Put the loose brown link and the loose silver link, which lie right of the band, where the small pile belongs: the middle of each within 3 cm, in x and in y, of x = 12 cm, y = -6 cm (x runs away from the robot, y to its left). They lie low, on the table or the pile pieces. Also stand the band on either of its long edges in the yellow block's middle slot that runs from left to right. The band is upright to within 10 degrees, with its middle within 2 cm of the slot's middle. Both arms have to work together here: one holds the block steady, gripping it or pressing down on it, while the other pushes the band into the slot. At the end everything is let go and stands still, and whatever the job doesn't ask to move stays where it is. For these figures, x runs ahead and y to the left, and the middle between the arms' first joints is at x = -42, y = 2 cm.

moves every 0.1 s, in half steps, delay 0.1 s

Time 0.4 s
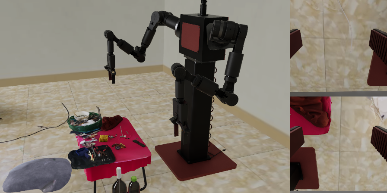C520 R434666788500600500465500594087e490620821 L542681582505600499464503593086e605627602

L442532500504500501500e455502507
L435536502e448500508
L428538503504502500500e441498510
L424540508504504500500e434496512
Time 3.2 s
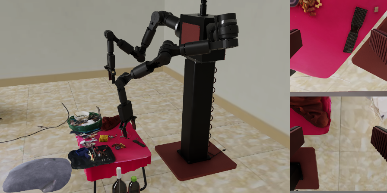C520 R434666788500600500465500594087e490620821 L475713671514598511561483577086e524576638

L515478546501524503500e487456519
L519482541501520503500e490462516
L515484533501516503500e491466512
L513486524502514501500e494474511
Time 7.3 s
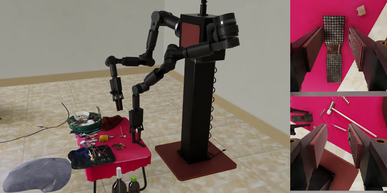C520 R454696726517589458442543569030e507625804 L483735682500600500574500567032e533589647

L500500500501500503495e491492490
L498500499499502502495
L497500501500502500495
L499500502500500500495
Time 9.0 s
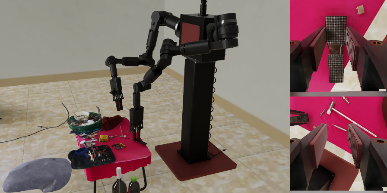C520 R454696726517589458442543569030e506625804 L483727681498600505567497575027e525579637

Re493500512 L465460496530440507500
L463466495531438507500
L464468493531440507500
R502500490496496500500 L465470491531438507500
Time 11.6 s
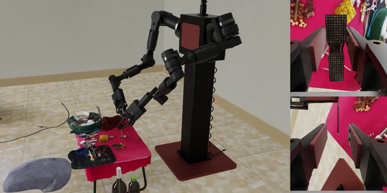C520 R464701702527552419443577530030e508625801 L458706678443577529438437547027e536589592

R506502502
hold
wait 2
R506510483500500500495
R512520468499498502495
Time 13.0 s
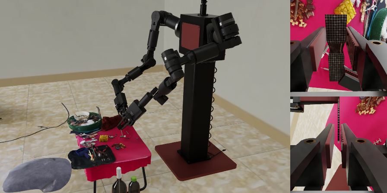C520 R467706695526551418443577529008e509625799 L458706678443577529438437547027e536589592

R500500500500500500495
hold
hold
hold
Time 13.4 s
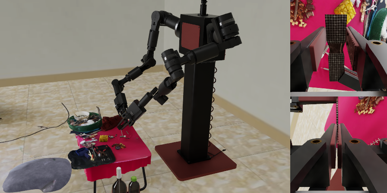C520 R466706695526551418443577530002e509625799 L458706679443577529438437547027e536589592

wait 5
L502500501500500500514
L500500500500500500513
L500500500499500502510
hold
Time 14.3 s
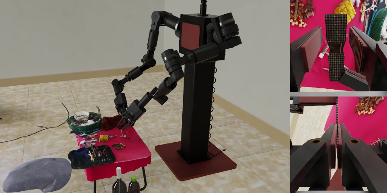C520 R466706695526551418443577529002e509624799 L458706678443577529438437547039e536589592

hold
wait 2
R492510504
R482518508501498503500
R458522510506490517500
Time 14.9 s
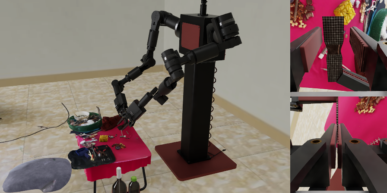C520 R466708696527551418442577529002e506623798 L458705678443577529438437547039e536589592

R439522509512482530500
R431514509515476540500 L494508500500500500492
R426506505517472547500 L487514501501498498492
R424504504521472548500 L479524505501498498484
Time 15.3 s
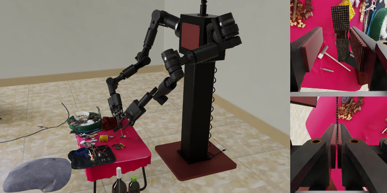C520 R451712698522568431417551523002e496619796 L456707679443577529438437546029e535590595

R424504504521470548500 L474532507501498498484
R426504505518470549500 L465538508503498499484
R424504504519472547500 L458540510502498501488e513540541
R433512503518474543500 L457536514504498501491e516542544
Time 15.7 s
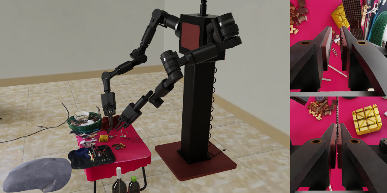C520 R437713699511582443402520510002e491615795 L449714680443577528438437546007e535593601

R442518502515476540500 L459534513506494500494
R466524500509486522500 L463524514504496501500
R487528501504494508500 L469516514503498503500
R497516501 L477508511
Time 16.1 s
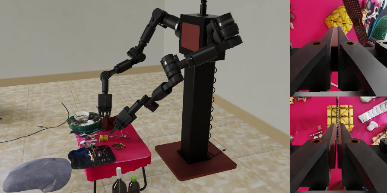C520 R429718699501587450400501499002e488612792 L440719683441575530437434541000e537599610

L485506507504500501500
L492502505e508510507
hold
hold
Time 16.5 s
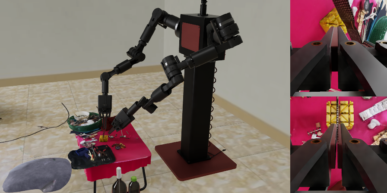C520 R429719699501587450400501499002e487612791 L439719683441574531438433541000e538601613

hold
hold
R496504499 L496512505501498503500
R491506497 L491522507505496504500
R495506496 L490524511508496503500
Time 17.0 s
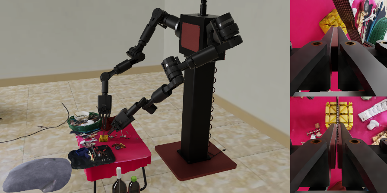C520 R428719699501587450400501499002e487611791 L437721684439573531438432539000e541604616

R499506497 L485524512508494503500
R500508500 L488520510508494503500
R500508500 L491516507505496504500
R500506500 L495510507
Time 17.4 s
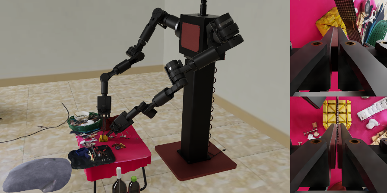C520 R428721699501587450400501499002e486610789 L434725685436570532438428533000e546610624

L497506503
L500502504
hold
hold
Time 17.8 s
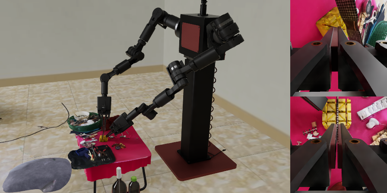C520 R427721699501587450400501499002e485610789 L434726686436569532439428533000e548611628

hold
hold
R500502500 L497504501
L497508501
R500502500 L498506506
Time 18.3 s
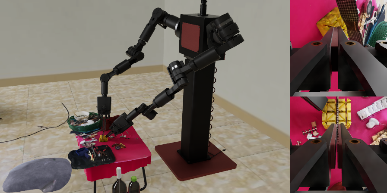C520 R427721699501587450400501499002e485609789 L434727686436570532438428532000e548611631

L500506506
R502502501 L500506504
L501508503
L499506502
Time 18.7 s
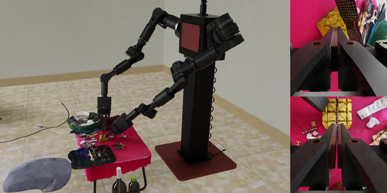C520 R427722699501587450400501499002e485609789 L433727686436569532440428534000e550612635

L499504502
hold
hold
hold
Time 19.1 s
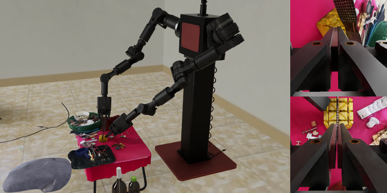C520 R427722699501587450400501499002e485609789 L433727686435569532439428533000e550612636

hold
hold
hold
hold
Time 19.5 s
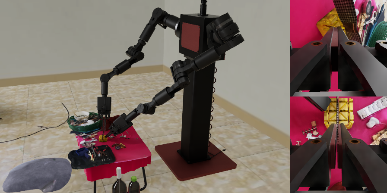C520 R427722699501587450400501499002e485609789 L433727686435569532439428533000e550612637

hold
Le497500490
Le497500490
Le497500490
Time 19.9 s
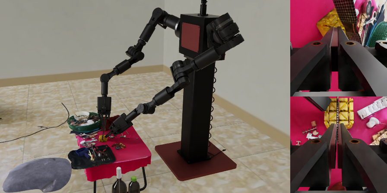C520 R427722699501587450400501499002e485609789 L433727686435569532439428533000e550612637

R501500498
R499502497 L501502498
hold
R499500497 L503502499
L503504499
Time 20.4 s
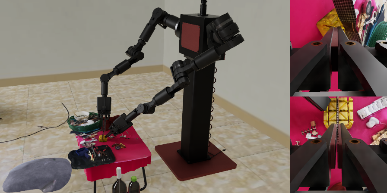C520 R427722699501587450400500499002e485609788 L433727686435569532439428533000e550612637

hold
hold
hold
hold
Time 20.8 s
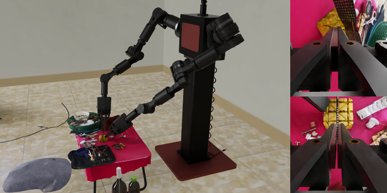C520 R427722699501587450400501499002e485609788 L433727686435569532440427533000e551612637

hold
hold
hold
hold
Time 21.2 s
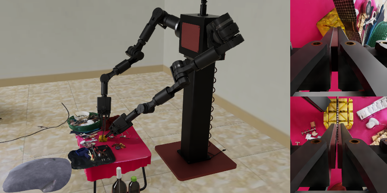C520 R427722699501587450400500499002e485609788 L433727686435569532440427533000e551612637

R500502500
R499504502
R499506502
R500506500
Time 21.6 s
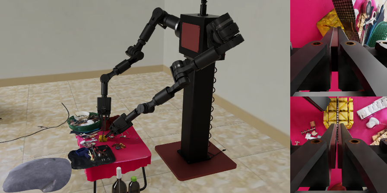C520 R427723699501587450400500499002e485608788 L432727686435569532440427533000e551612637

R500504500
R499504502
R499504502
R500504500
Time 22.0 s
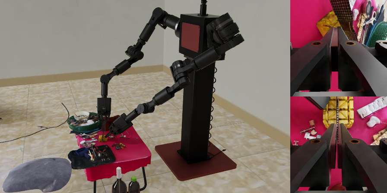C520 R427724699501587450400501499002e484608787 L432727686435569532439427533000e551612637

hold
hold
hold
hold
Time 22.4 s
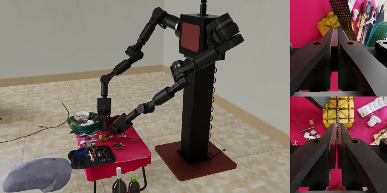C520 R427724699501587450400501499002e484607787 L432727686435569532439427533000e551612637

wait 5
R499504502
R499506502
R500508500
R500508500
R500504500500500500522
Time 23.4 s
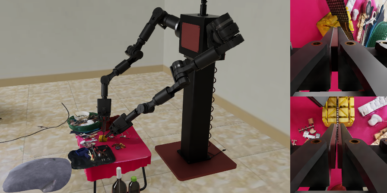C520 R427725699501587450400500499002e483606786 L432727686435569532439427533000e551612637

R500500500500500500522
R500500500500500500517
hold
hold
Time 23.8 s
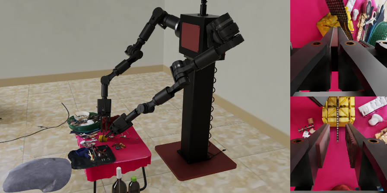C520 R427726699501587450400500499022e484607786 L432727686435569532439427533000e551612637

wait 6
R500490504 L501496498
R499480508 L498494499
R501488509 L502494501
R503486510 L513484494497506497500
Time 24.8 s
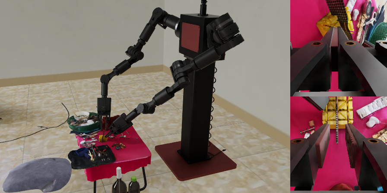C520 R427723699501586450400500499022e486610790 L433727687436569532438428531000e548611633

R504474512 L524474492493512495500e453470372
R521464523 L534432478493518491500e421422326
R540458532 L550406467489526490500e408378321
R567482514510500502517 L553404443487528489500e421362349
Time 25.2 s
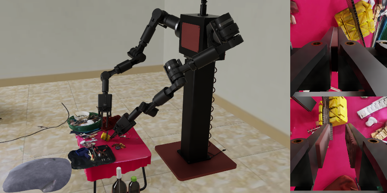C520 R431715703501586450400501500022e491615795 L444722685446576536436436541000e540601614

R585504495519504501517 L556428440489526490500
R595516473523504500513 L559448426490518488500
R593522462525504501500 L562452429490518488500
R593522455526506499500 L564458430491518490500
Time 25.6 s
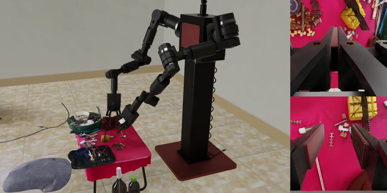C520 R451719700498594467400501507038e501618791 L458709669460584536440446559000e529574592

R594520454526506499500 L559458426490516492500
R580532461522504499500 L564466425492516493500
R563542468517502500500 L563468423492514493500
R535540481509500499500e484466456 L562468425492512493500
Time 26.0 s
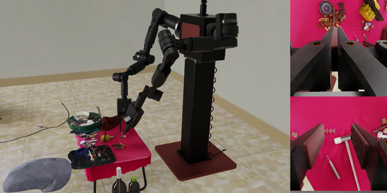C520 R465725694498598481401501511038e504614780 L471703655469588535444453568000e528559584

R517536494e478476479 L561470427493514495500
R500518500 L542476445495510496500
R499504502 L528484464497506497500
L513492483e507488488
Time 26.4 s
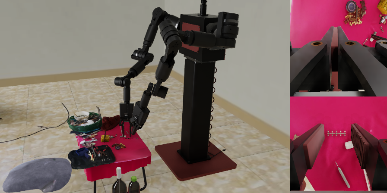C520 R467730693499598482401501510038e502611776 L481699642475591533449458575000e530548579

L505498498e505502491
hold
hold
hold
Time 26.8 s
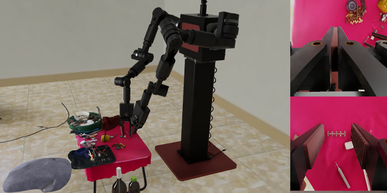C520 R467730693499598482401501510038e502610775 L481698642474591533448458575000e530547578

hold
R501506498
R503510497502500501500
R504512500
R503512499
R500512500
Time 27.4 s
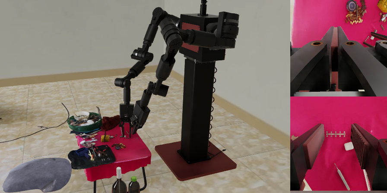C520 R467732693498599483401500511038e501609774 L481698642474591533448458575000e530547578

R501510498e485488494
R500508500e484488496
R497506501
R500504500500500500495
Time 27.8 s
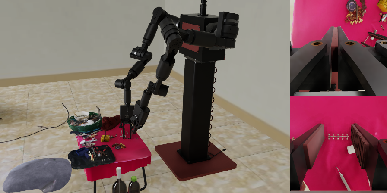C520 R467734692499599483401500511038e500607773 L481698642474591533448458575000e530547578

R500500500500500500495
R500498500500500500495
R500500500500500500495
R500500500500500500495
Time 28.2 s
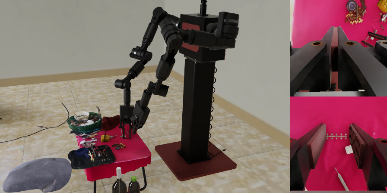C520 R467734692498598483401500510032e500607772 L481698642474591533448458575000e530547578

R500500500500500500495
R500500500500500500495
R500500500500500500495
R500500500500500500495
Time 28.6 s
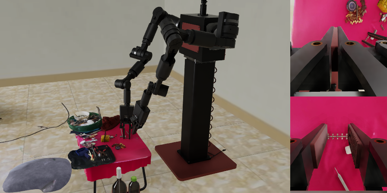C520 R467734692498598483401500510029e500607773 L481698642474591533448458575000e530547578

R500500500500500500509
hold
hold
hold
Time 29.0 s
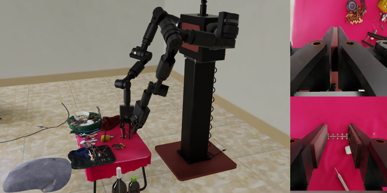C520 R467734692498598483401500510029e500607773 L481698642474591533448458575000e530547578

R500498500500500500507
R500494500
R501484498
R501476498
R487462500500512500500
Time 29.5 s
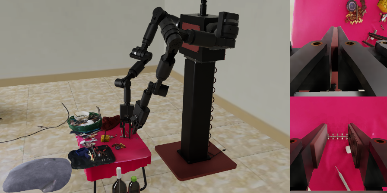C520 R467731691498598483401500510029e500608775 L481698642474591533448458575000e530547578

R473450505499524502500
R451468516497544503500e485514535
R433490526495560502500e483510528
R424500532497564503500
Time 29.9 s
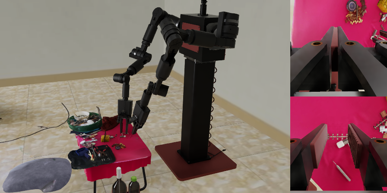C520 R457725696491598483412500548029e499611779 L481698642474591533448458575000e530547578

R424502532497568503500
R437516526497556503500
R452530521497542501500
R474534512500522500500
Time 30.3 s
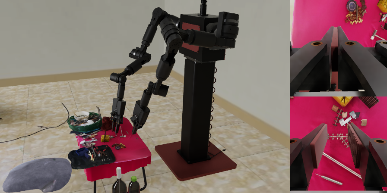C520 R444728701483598486436500577029e497610779 L481698642474591533448458575000e530547578

R491532501500506500500
R499522497
R500514500
R500506500500500500514
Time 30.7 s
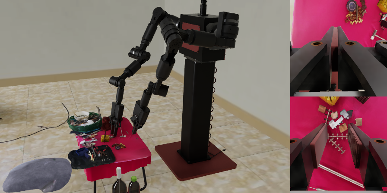C520 R443733701483598487439500579029e496607775 L481698642474591533448458575000e530547578

R500500500500500500507
R500500500
hold
hold
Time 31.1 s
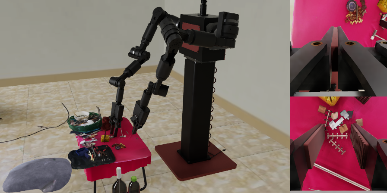C520 R443733701483598487439500579037e497608776 L481698642474591533448458575000e530547578

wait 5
R503482499
R503466499
R527458495503490499495
R553452490505482498495
R583470482507472494494
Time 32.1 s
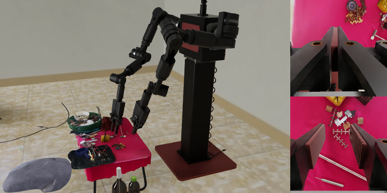C520 R448724700484598487434499575032e499610778 L481698642474591533448458575000e530547578

R608488474509464493495e512498492
R616496475510464491495e511490483
R614494474510464491500
R598508476509470493500
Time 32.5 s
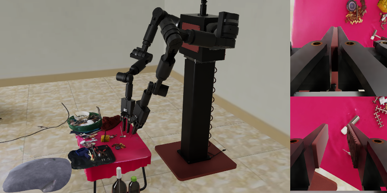C520 R471723695494599491416499554027e502610776 L481698642474591533448458575000e530547578

R582524479507474494500
R548534490503486497500
R518534496
R507520498e491482484
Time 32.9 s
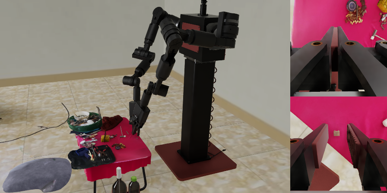C520 R483729692497600494410500544027e505607770 L481698642474591533448458575000e530547578

R503506499e488488491
R496500500
hold
hold
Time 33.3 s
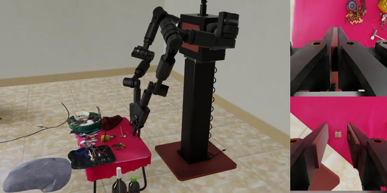C520 R483730692497600494410501544026e504605769 L481698642474591533448458575000e530547578

hold
R502508505500498500495
R504516506500498500495
R502518505502500501495e499488487
R501516503
R502514501
